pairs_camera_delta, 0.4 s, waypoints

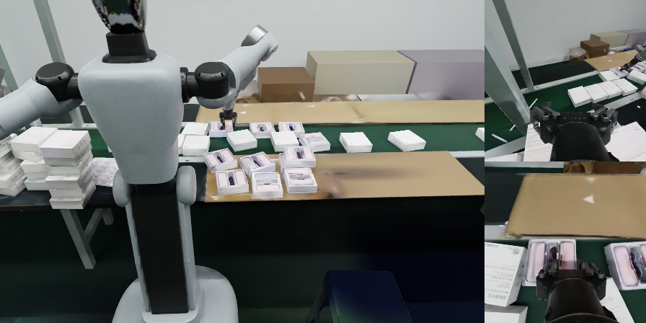R -74 -191 1736, -1 49 87, 100 -1 2, 42. L -776 -218 1271, 29 5 96, 93 21 -29, 102. Camera 842, 0 -83 -56

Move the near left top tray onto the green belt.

R: position x=+1 y=+3 z=+2 rotation rx=+0.0 ry=+0.0 rz=-0.1 grip=-42 | L: grip=+1
